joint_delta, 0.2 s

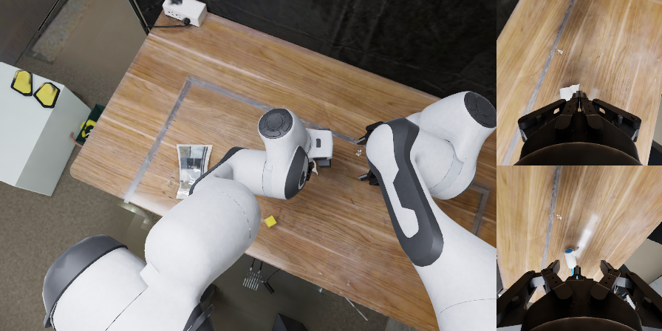R joints 7 23 3 -98 15 117 28, 625 -86 229, -10 24 -97, -94 -34 1, 85. L joints -11 22 -7 -120 -32 151 36, 594 26 134, 13 -35 -93, -94 -33 -1, 1. Camera 311 103 1036, 23 9 -97, 38 -93 0

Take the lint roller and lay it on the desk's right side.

L515491500485492502517540
